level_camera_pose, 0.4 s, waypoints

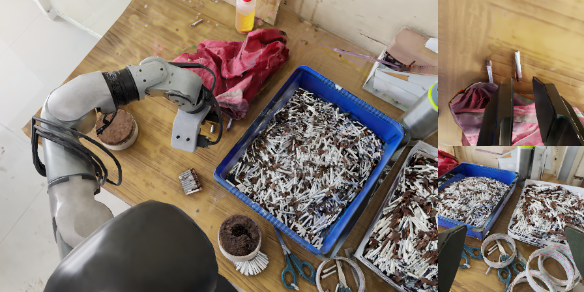R 205 538 -102, 29 26 92, 95 1 -30, 82. L -36 718 324, 18 98 9, -94 14 32, 17. Camera 756, -2 94 34, 100 2 0
R551634224529526592595501470082 L491680331518598509406514532017

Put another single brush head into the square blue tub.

L493686331518598508406515532017
